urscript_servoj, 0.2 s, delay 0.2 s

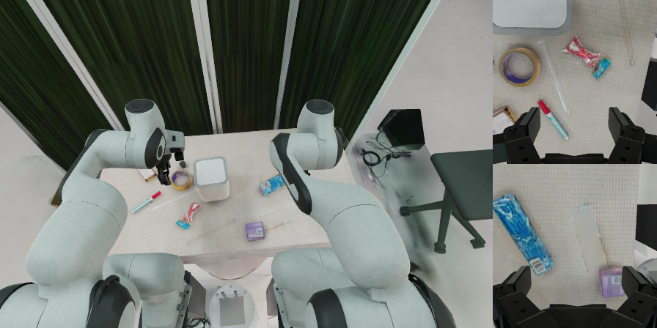R joints 1 -40 0 -153 0 112 44, 330 -246 299, -2 0 -100, -100 -2 2, 85. L joints 0 -36 -6 -151 -2 112 33, 340 219 300, -4 3 -100, -99 -15 3, 64. Camera -141 -44 1125, 53 -2 -85, -3 -100 0
servoj([0.0124, -0.6922, 0.0019, -2.6770, 0.0048, 1.9630, 0.7684]) # right
rq_move(0) # right
servoj([0.0047, -0.6302, -0.1000, -2.6319, -0.0330, 1.9627, 0.5744]) # left
rq_move(64) # left

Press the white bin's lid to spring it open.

servoj([0.0151, -0.5200, -0.2328, -2.5552, -0.0512, 1.9607, 0.2709]) # left
rq_move(239) # left
